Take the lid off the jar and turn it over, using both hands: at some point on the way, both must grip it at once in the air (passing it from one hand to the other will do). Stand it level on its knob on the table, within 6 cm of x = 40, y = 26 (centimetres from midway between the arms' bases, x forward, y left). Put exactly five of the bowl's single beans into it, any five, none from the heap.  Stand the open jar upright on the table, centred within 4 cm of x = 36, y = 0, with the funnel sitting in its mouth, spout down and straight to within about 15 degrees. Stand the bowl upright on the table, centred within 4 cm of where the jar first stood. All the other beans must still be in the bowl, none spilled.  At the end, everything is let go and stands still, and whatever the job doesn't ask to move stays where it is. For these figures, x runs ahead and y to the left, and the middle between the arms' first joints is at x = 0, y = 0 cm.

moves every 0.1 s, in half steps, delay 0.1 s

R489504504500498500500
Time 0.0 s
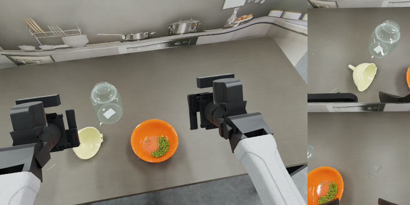C555 R538655346484569571598502519073 L433655328489569571599499517074

R478510508498494500500
R454514518498488500500
R430520526498482500500
R437522523498484500500
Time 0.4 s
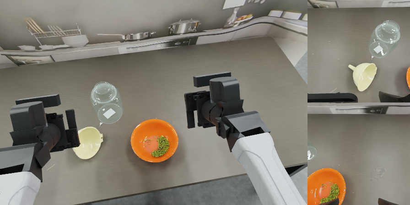C555 R534655348481567572597502523073 L433655328489569571599499517074

R437520521498484502500
R430512526502484502500
R416510530504480503500
R438514517500486502500
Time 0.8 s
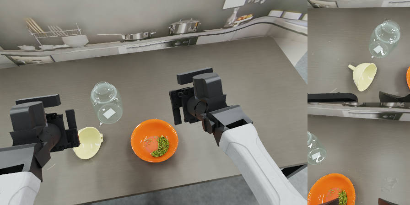C555 R523655353474564572595502532073 L433655328489569571599499517074

R440516518498486502500
R431514522502484502500
R412512529504480503500
R432518516500484500500
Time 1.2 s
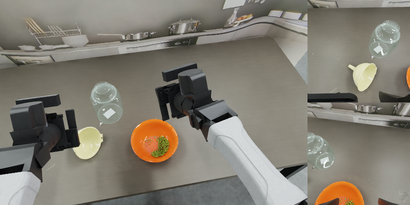C555 R513655357467561572592502540073 L433655328489569571599499517074

R432518516500482500500
R427514522502480502500
R410512525504476503500
R428518516502480500500
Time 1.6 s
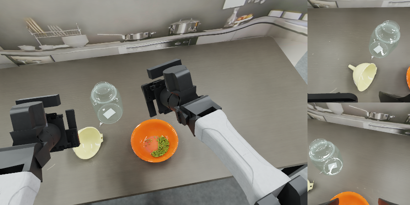C555 R502654362460557571588502547073 L433655328489569571599499517074

R427518511502478500500
R420514514504476501500
R407510518506472503500
R423516509502476500500
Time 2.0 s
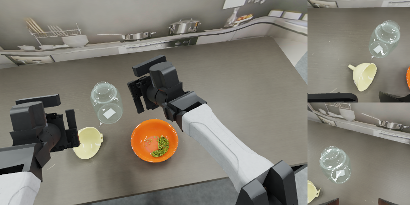C555 R491653366452553570583502556073 L433655328489569571599499517074

R423518509502476500500
R417516512504474501500
R408516514506470501500
R424522505504474499500
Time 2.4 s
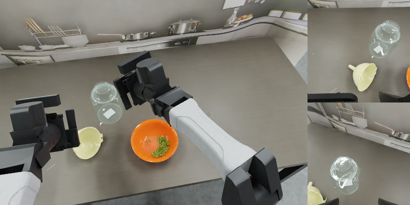C555 R479652369443548567577501564073 L433655328489569571599499517074

R436528505500478498500
R444530508500484498500
R445532511500486498500
R452534506498486498500
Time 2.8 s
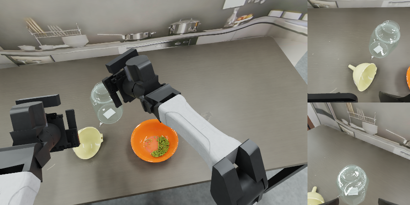C555 R470652372437545564571499570073 L433655328489569571599499517074

R459534505496488497500
R465532504496490497500
R471528501496492497500
R472532499496492497500
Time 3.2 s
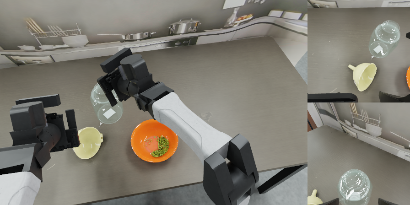C555 R466653374435544562569499572073 L433655328489569571599499517074

R471534501496492497500
R473536503497492495500
R473538503495494495500
R476534500495494495500
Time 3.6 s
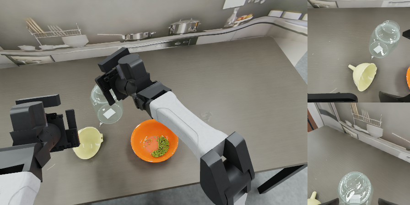C555 R464654375435544562568499573073 L433655328489569571599499517074

R481532495494494497500
R485532493495494495500
R485534493495494495500
R487534494495496495500
R485534491494494497500
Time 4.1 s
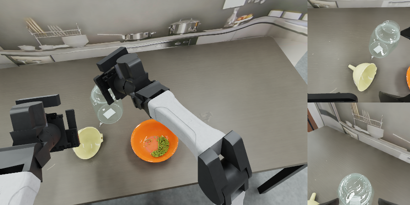C555 R463654376434544562568499573073 L433655328489569571599499517074

R489530494494496497500
R493520495
R498512498
R498506498
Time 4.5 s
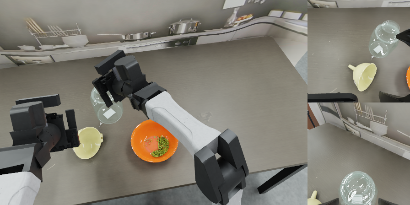C555 R461658375434546560567499574073 L433655328489569571599499517074

R500504498
R500504498
R500504498
R500504498
R502504498
R502504498
R502504498
R502504498
R502504500
hold
R490510508
R480518519
R468522529
R464512532
R466492531506502503500
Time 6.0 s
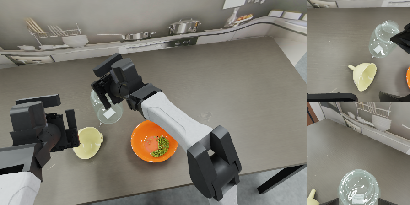C555 R458664377434549558566500575073 L433655328489569571599499517074

R473480528505502505500
R479478527505502505500
R484482524506504503500
R486488522
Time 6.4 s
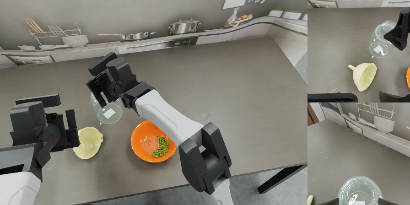C555 R454665380433547558565500576073 L433655328489569571599499517074

R486490520
R486490520
R489488518
R491484517
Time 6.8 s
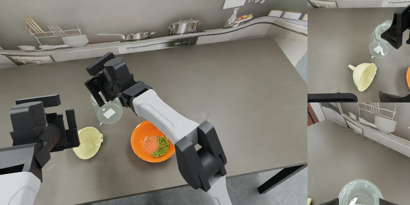C555 R452667382433547557565500576073 L433655328489569571599499517074

R496482513
R496480511
R498480510
R498480512
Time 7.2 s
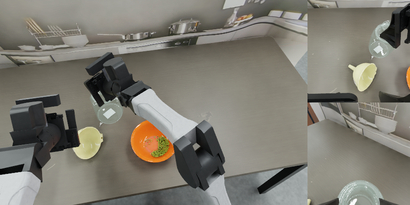C555 R451667382433548557565500576073 L433655328489569571599499517074

R498480510
R499482508
R499492506
hold
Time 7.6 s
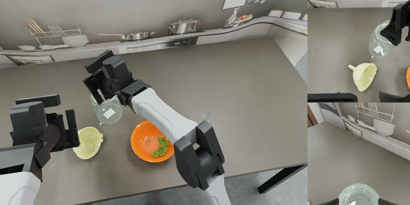C555 R451665383434546559566499575073 L433655328489569571599499517074

hold
hold
hold
hold
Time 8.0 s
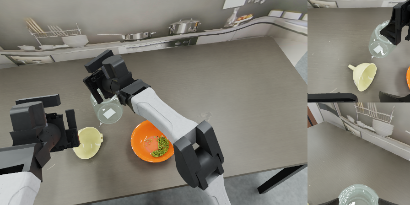C555 R451665384434546559566499575073 L433655328489569571599499517074

hold
hold
R500498500500500502460 L500500500500500500466
R500498498500498502460 L500500500500500500466
R500498500500498500460 L500500500500500500481
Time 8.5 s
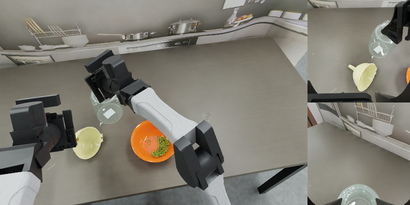C555 R451665384434546559566499575060 L433655328489569571599499517048

R502498500500500500460
R502498500500500500460
R502498500500500500460
hold
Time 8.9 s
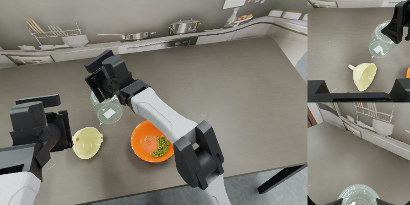C555 R451665384434546559566499575059 L433655328489569571599499517039

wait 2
L503502492502502502500
L506504487501504504500
R497470506505500505490 L507504483506512511500
R494440513509500508490 L511510484509518518500
R491412517512500510490 L513514486510524524500
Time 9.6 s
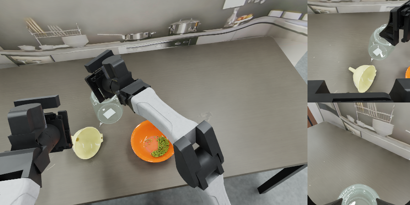C555 R451664384434546559566499575059 L433652327489565575599501514039

R491388519514500513490 L512514490509526528500
R496408513512500510490 L508516491504522523500
R501428508505500509490 L505514493505522527500
R506450499493500507490 L507512495509526530500
